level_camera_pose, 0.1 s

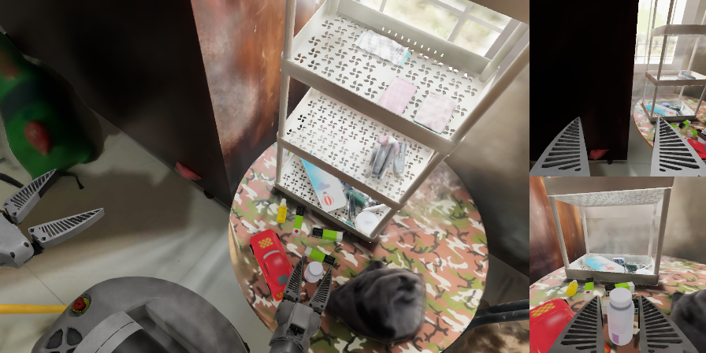R 124 957 199, 36 32 88, 92 1 -38, 62. L -358 670 279, 57 36 74, 79 -1 -61, 119. Camera 1019, 0 90 43, 100 0 0
R531739300536532588592501462062 L411668320557536574579499439119

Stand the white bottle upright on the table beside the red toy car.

R530739300535532588593501463063
